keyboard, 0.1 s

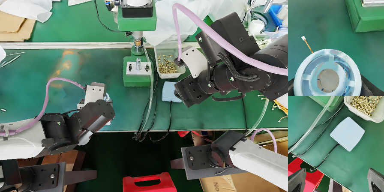R 134 391 213, -23 91 33, 82 0 57, 72. L -139 511 215, 10 65 75, 99 -2 -12, 52. Camera 580, 1 90 43, 100 -2 0

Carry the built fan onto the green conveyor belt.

L> a6 r3 w10 x3
